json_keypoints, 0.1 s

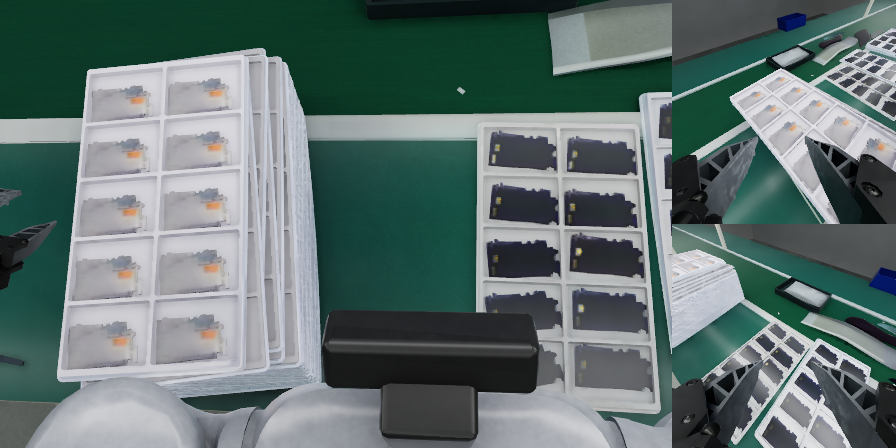R 282 -303 286, 62 39 -68, 59 -81 6, 54. L 265 423 295, 60 -40 -70, -60 -79 -6, 55. Camera -16 1 1002, 36 12 -93, 4 -99 -11
{"right": {"points": [208.2, -350.1, 368.1, 260.5, -272.8, 284.1, 303.9, -332.8, 288.7]}, "left": {"points": [193.5, 471.0, 379.4, 242.4, 393.8, 293.1, 287.5, 453.0, 297.9]}}

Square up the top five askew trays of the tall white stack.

{"right": {"points": [214.6, -336.1, 365.7, 263.6, -258.7, 280.0, 308.8, -316.6, 285.2]}, "left": {"points": [198.9, 476.2, 378.5, 243.9, 399.3, 290.2, 290.5, 456.1, 295.1]}}
